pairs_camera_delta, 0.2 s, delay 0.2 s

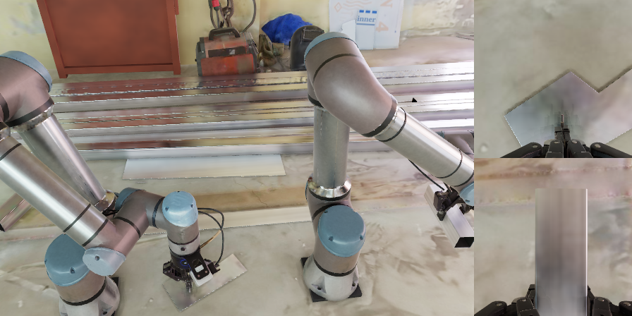R 630 170 1194, -1 77 64, 100 -3 4, 52. L -130 340 1102, 0 76 64, 100 -5 7, 3. Camera 1000, 0 -77 -64

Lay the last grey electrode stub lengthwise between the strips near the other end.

R: position x=+0 y=+0 z=+0 rotation rx=+0.0 ry=+0.1 rz=+0.0 grip=-41 | L: position x=+2 y=-5 z=-5 rotation rx=-0.1 ry=+0.1 rz=-0.1 grip=-3
